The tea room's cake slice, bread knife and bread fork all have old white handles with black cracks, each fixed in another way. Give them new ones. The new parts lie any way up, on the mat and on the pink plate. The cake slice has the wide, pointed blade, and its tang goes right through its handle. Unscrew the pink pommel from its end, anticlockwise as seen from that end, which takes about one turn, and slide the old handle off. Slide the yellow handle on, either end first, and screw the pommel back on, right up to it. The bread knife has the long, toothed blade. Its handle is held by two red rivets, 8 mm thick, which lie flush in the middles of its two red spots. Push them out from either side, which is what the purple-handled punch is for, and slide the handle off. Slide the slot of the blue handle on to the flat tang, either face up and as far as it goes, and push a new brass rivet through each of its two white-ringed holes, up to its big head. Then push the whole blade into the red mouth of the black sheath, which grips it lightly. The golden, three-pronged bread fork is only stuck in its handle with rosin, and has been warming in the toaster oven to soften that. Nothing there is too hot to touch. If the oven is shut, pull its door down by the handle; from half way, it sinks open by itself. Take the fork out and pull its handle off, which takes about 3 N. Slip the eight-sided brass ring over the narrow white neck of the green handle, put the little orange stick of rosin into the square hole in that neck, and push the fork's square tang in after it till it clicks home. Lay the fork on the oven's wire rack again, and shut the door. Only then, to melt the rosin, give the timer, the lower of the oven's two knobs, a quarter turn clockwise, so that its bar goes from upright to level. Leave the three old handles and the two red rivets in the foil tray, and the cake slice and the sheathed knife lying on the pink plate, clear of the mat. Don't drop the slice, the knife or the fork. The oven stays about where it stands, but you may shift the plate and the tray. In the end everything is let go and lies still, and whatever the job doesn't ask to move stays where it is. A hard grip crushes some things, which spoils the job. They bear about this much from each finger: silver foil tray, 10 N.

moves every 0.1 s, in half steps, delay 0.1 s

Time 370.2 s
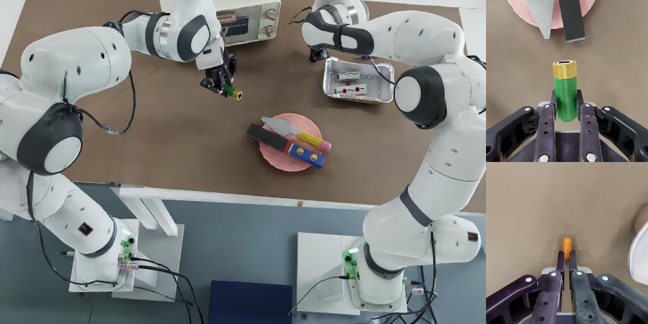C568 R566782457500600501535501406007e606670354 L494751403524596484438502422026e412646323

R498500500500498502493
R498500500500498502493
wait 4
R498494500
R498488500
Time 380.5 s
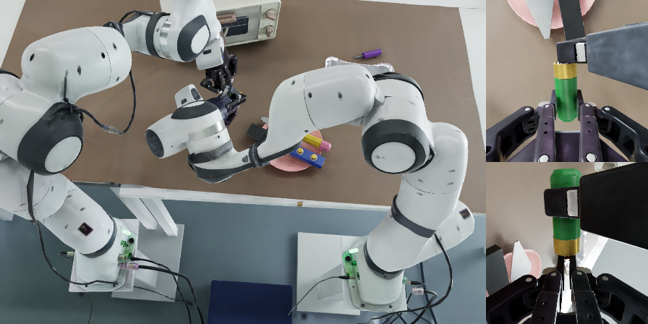C568 R505745396557551565513417553007e572662332 L494751403524596483438502422026e412646323

hold
hold
hold
hold
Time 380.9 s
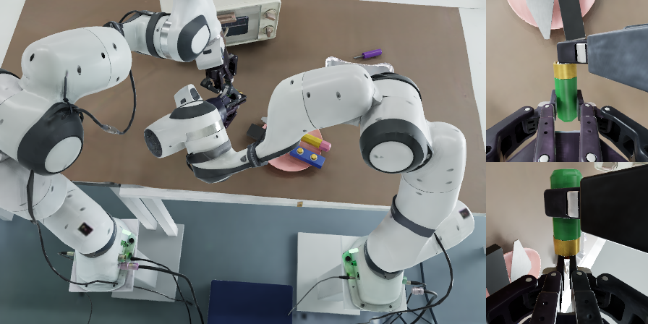C568 R505745396558550564513416553007e571662332 L494751403524596483437502422026e412646323

hold
hold
R500500500498500498514
R500500500498500498514
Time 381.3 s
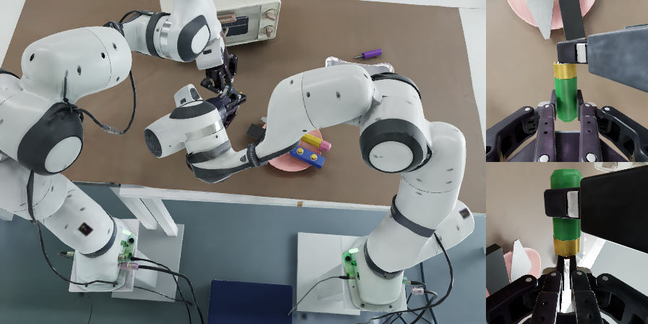C568 R505745396558550564513417553007e571662332 L494751403524596483437502422026e412646323

R500500500500500500514
hold
L498502496
L498502496
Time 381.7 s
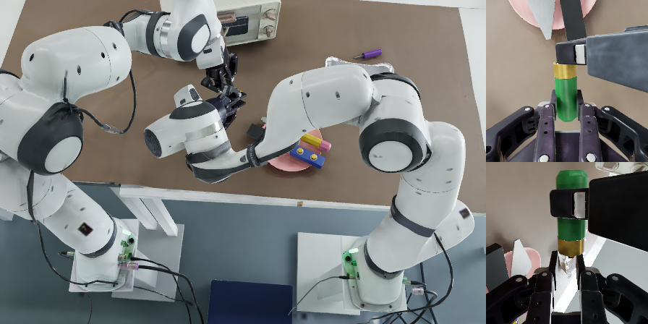C568 R505745396558550564513417554021e571662332 L494750404524596484437503422026e412646323

L498502496
L498502496
L498502496
L498502496
L498502496
R496494496 L498502496
R493492492 L498502496
R490482479498500502500 L498502496
R489474465496500504500
R514468447487500511500 L498500500502498504490
R539460433481500515500 L496500502504498506490
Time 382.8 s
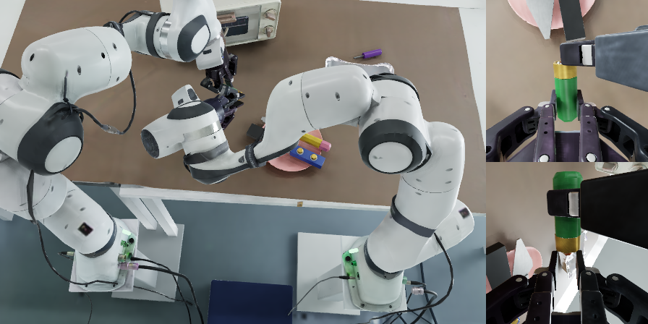C568 R503744393557553563515418555021e572661330 L494751403524596483437502422026e412646323

R546462447485500513500 L496498502504498506490
R573460459485496515500 L487500509509498513490
R593468461483496515500 L479502516513498519490
R603474460481494517500 L477502518516498523490
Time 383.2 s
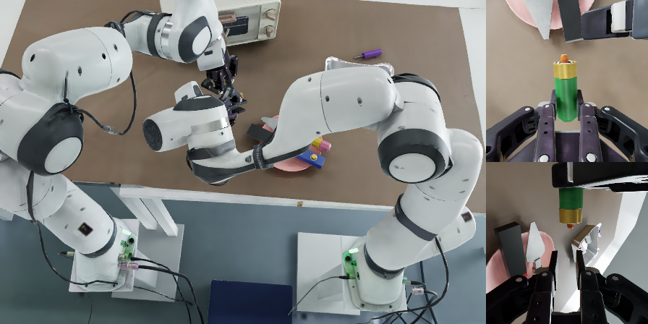C568 R506739385552566554524428565021e579654321 L493751403520597485437501422026e412646323

R620468471483496515500 L477502520516498523490
R631466479487496515500 L479500522518498523490
R635466484491498513500 L480498526518498523490
R638466490491498515500 L484496523515500519490
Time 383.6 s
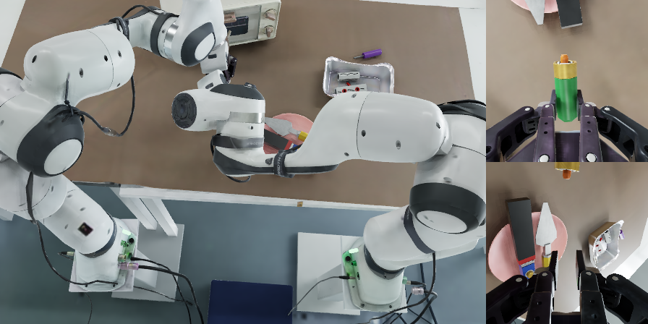C568 R518735382543579544531442575021e589646298 L490753404510599490437499422026e413646322

R636470492489500517500 L489496521513500515490
R628476493485500519500 L491496519511498511490
R622482491483500521500 L495496516507468512490
R618486490482498523500 L497494514503438510490
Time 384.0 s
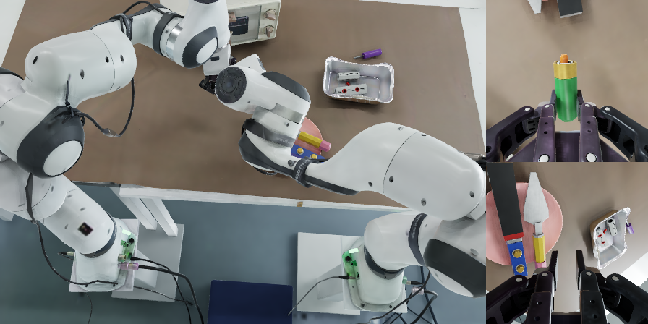C568 R534729382535586536536452580021e596646277 L489753405506600494440498420026e413646322

R611488486480498524500 L499494514501416510490
R611488486480498524500 L497494514501406510490
R607488488480500524500 L497494514501402510490
R603490487480500524500 L495496514501404510490
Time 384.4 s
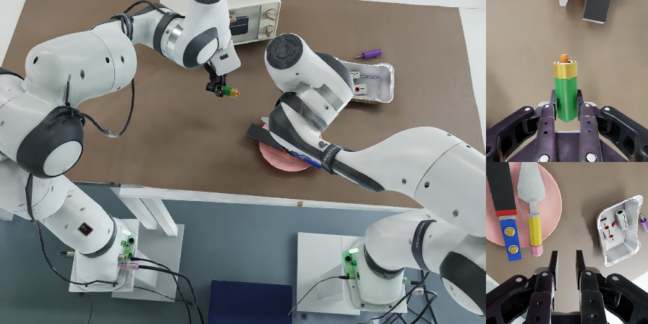C568 R549725384524594525541466585021e603647270 L489753405506600494481495402026e413646322

R602492493478500524500 L495496516501402510490
R600490497476500524500 L495496516501400510490
R592492499474500524500 L493496519501402510490
R587490508474500524500 L493496519499392510490
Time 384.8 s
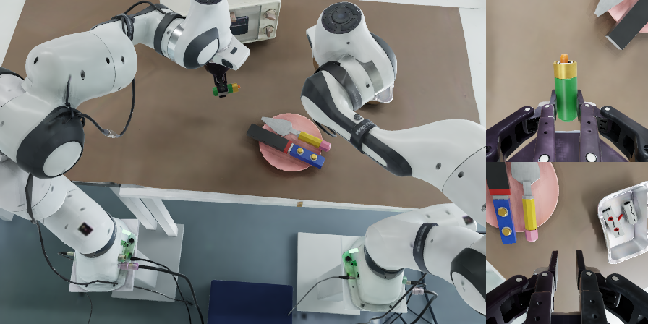C568 R564722387513598514544482588021e608648269 L490753404505600494532492406026e413646322

R581486516474500524500 L493496519499384510490
R559488516477500520500 L493496519501404510490
R539494515481500515500 L493496519501394510490
R525500514485500511500 L493496519499382510490
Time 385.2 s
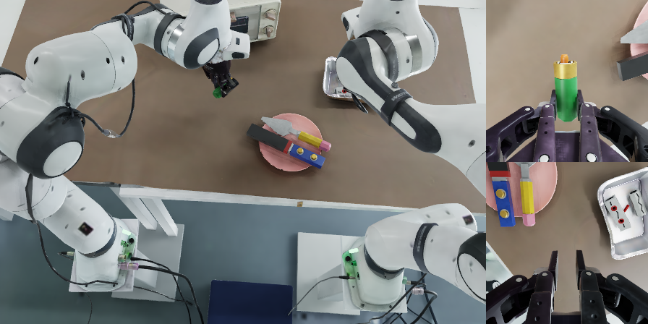C568 R575718389502600505545495589021e610647271 L490753404505600494577492436026e413646322

R511506509488498507500 L493496521499364510490
R504508504490498505500 L493496521499356512490
R502510498492500503500 L493496521499354512490
R500508496494500502500 L493496521499352512490
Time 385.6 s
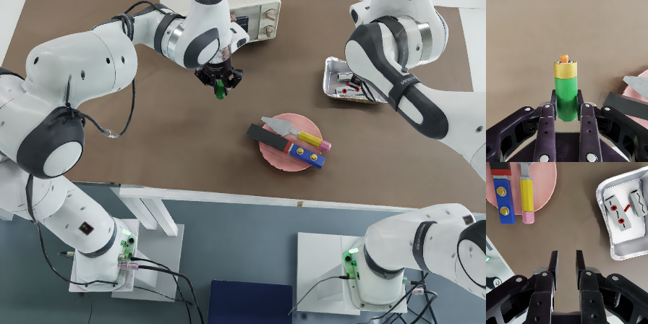C568 R576718391501600502545498590021e611646274 L490753405506600494600495503026e413646322

R502508494494500502500 L493496521497350512490
R502508494494500502500 L493496521499350510490
R502508496 L502500522501392510490
R502506500 L512504523503434508490
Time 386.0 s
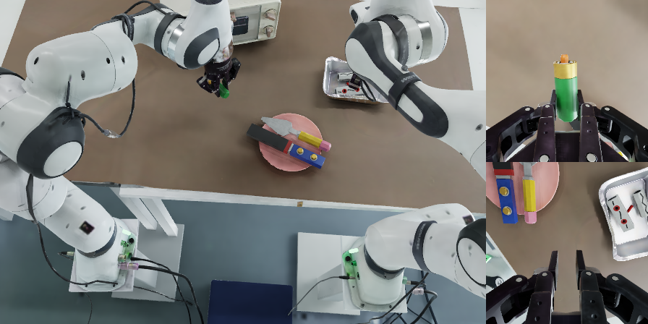C568 R576719390499600500544500590021e610646274 L490753405506600494572500570026e414646322

R500504500 L538514529505458508490
L563524538507464510490
L567530541507470510490
L581538544505470510490
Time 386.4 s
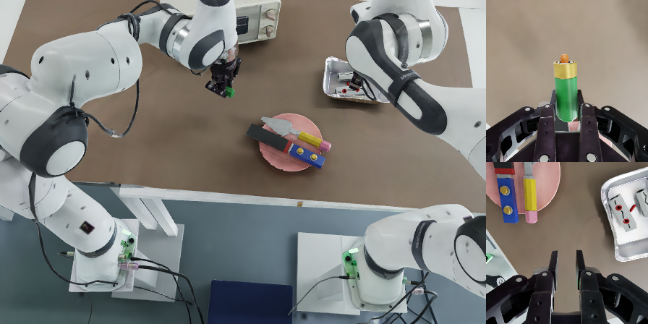C568 R577719391499600499545501590021e610646275 L495753405505600496556501583026e416647325

L588542546505470510490
L596542547505466510490
L577534541507474510490
L579534540507474510490
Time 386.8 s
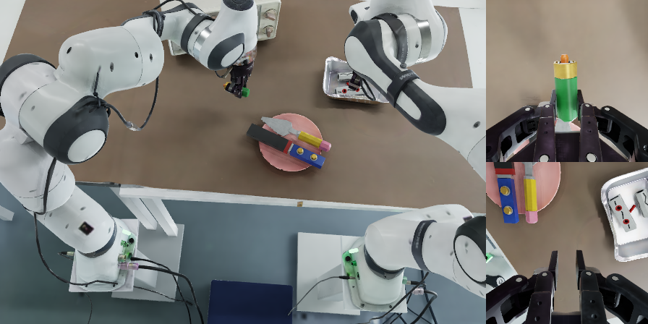C568 R576719391499600499544501590021e610646275 L507758408503600496543502590026e423651332

L579534540507472510490
L587534542507468510490
L569530537507476510490
L571534539505474512490
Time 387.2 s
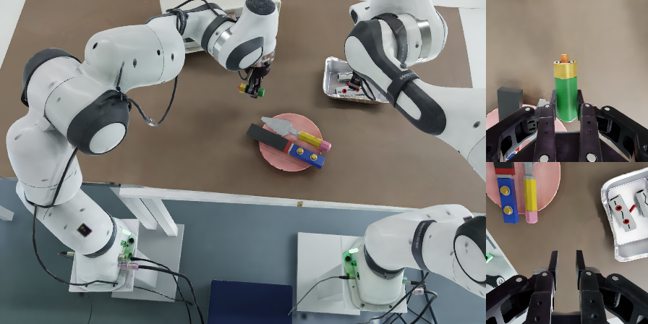C568 R576719391499600499544501590021e610646275 L518762411502600498530501595026e431656338

L573538541507472512490
L577540543507470512490
L575550543507472512490
L567556539507474512490
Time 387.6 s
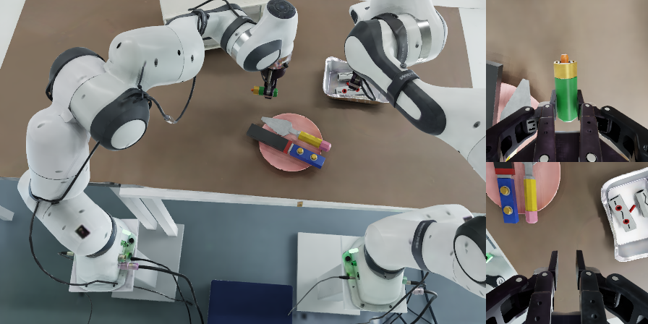C568 R576719391499600499544501590021e610646275 L529767413500600498517502599026e439662344

L555554538507478512490
L537552535507484510490
L522544532507490510490
L510538529509492509490
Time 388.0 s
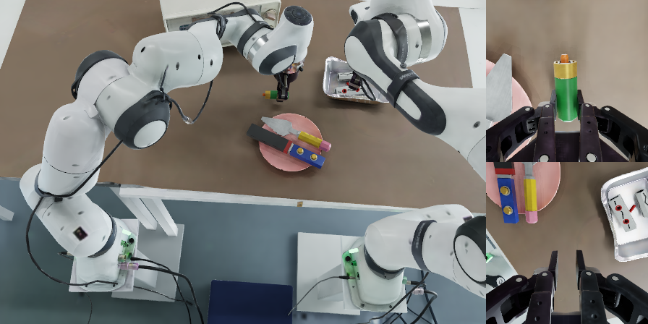C568 R576719391499600499544501590021e610646275 L536774414498600498509502600026e445669347

L504532528509494507490
L504522526509496507490
L502522524508498505490
L502522524508498505490
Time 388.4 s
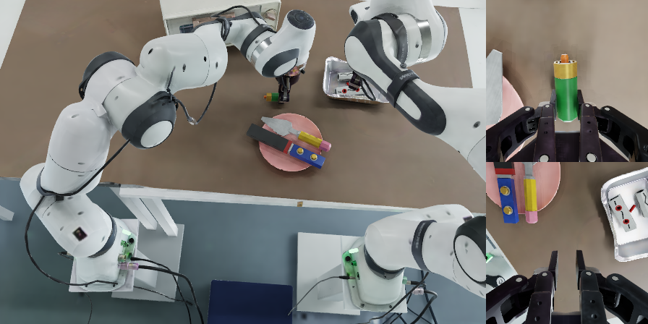C568 R576719391499600499544501590021e610646275 L536777415497600498507502600026e447671348

L502526524508498505490
L502526524508498505490
L504524524508498505490
L504522524508498505490
